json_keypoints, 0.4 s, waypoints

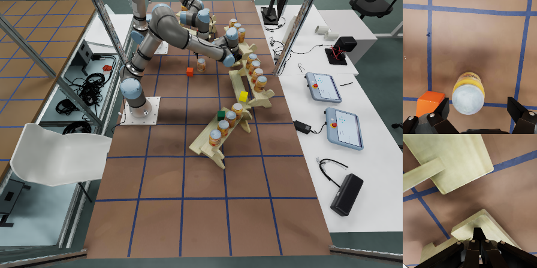R 689 76 60, 22 31 -93, -93 35 -10, 0. L 437 61 107, -1 0 -100, 100 9 -1, 88. Camera 428 -1130 1005, -1 49 -87, 100 0 -1
{"right": {"points": [663.4, 39.4, 171.3, 698.6, 72.5, 61.0, 680.0, 79.5, 59.0]}, "left": {"points": [438.3, 61.3, 226.7, 491.3, 66.2, 106.3, 383.6, 56.5, 107.1]}}

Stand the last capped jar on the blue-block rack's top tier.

{"right": {"points": [662.8, 39.5, 168.6, 697.7, 72.0, 58.0, 678.8, 79.0, 56.0]}, "left": {"points": [421.7, 56.3, 217.9, 475.0, 60.7, 97.5, 366.9, 52.1, 98.2]}}
